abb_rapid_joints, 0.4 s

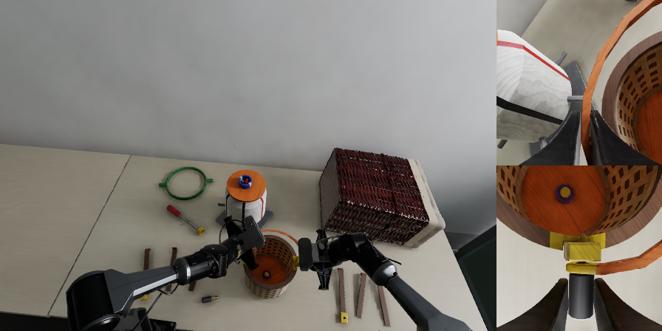R joints 25 74 -48 15 54 -74, 212 -154 164, 17 31 -94, 99 -3 17, 18. L joints -56 82 -47 56 22 -38, 271 27 197, 66 -40 -64, -73 -55 -40, 7. Camera -111 36 962, 66 2 -75, 6 -100 3
T_ROB_R: MoveAbsJ [24.9,74.5,-47.6,15.3,53.6,-73.9], vmax, fine, tool0;
T_ROB_R: g_MoveTo 18.4;
T_ROB_L: MoveAbsJ [-55.8,81.8,-47.3,55.7,22.1,-38.4], vmax, fine, tool0;
T_ROB_L: g_MoveTo 6.7;

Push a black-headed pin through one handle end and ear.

T_ROB_R: MoveAbsJ [21.7,72.2,-48.3,15.9,57.2,-74.5], vmax, fine, tool0;
T_ROB_R: g_MoveTo 30.0;
T_ROB_L: MoveAbsJ [-56.1,81.8,-47.3,55.7,22.0,-38.8], vmax, fine, tool0;
T_ROB_L: g_MoveTo 0.0;
